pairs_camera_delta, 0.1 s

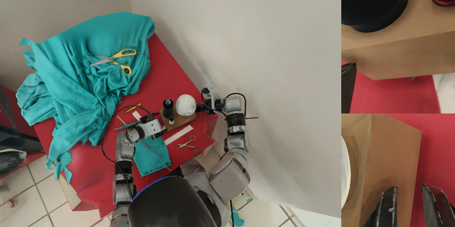R 105 -22 863, -74 8 67, 65 -21 73, 14. L -39 35 842, 69 -32 65, 39 92 3, 65. Camera 855, 0 -29 -96

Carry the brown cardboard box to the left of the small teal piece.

R: position x=-10 y=+3 z=-6 rotation rx=-1.1 ry=-2.8 rz=+0.4 grip=+1 | L: position x=+9 y=-3 z=-7 rotation rx=+1.6 ry=+1.1 rz=+0.8 grip=-1
